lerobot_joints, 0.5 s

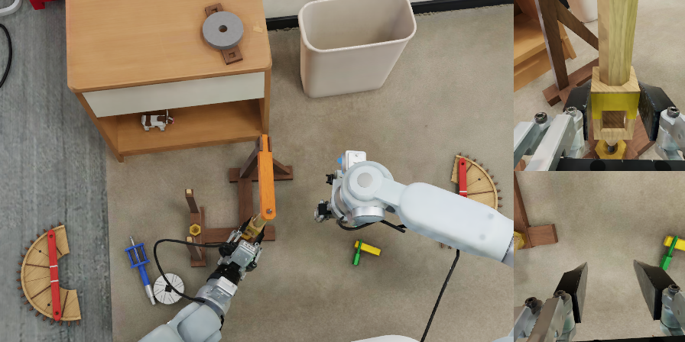R joints -20 44 -43 99 135 -24 67, 396 -154 170, 6 11 -99, -20 -97 -12, 42. L joints 52 -56 40 -77 -19 -15 -20, 434 4 111, 76 -55 -35, -64 -73 -23, 34. Camera 97 64 1443, 33 -6 -94, -18 -98 0
{"right_j1.pos": -19.7, "right_j2.pos": 43.7, "right_j3.pos": -43.0, "right_j4.pos": 99.3, "right_j5.pos": 135.3, "right_j6.pos": -24.5, "right_j7.pos": 66.8, "right_grip.pos": 42, "left_j1.pos": 51.6, "left_j2.pos": -56.3, "left_j3.pos": 40.5, "left_j4.pos": -76.7, "left_j5.pos": -19.4, "left_j6.pos": -14.8, "left_j7.pos": -20.3, "left_grip.pos": 33}

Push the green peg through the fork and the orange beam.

{"right_j1.pos": -24.3, "right_j2.pos": 41.0, "right_j3.pos": -46.4, "right_j4.pos": 91.9, "right_j5.pos": 135.1, "right_j6.pos": -28.8, "right_j7.pos": 62.8, "right_grip.pos": 43, "left_j1.pos": 51.6, "left_j2.pos": -56.3, "left_j3.pos": 40.5, "left_j4.pos": -76.7, "left_j5.pos": -19.4, "left_j6.pos": -14.8, "left_j7.pos": -20.3, "left_grip.pos": 0}
